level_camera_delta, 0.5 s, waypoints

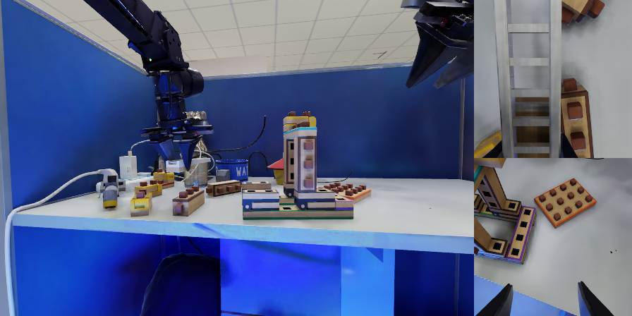R 266 -90 303, -14 64 76, 98 -1 18, 45. L -126 35 484, 8 97 24, 96 0 -29, 31. Camera 124, 0 4 100, 100 1 0

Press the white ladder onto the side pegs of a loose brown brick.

R500500500500500500501 L518504463501489500486
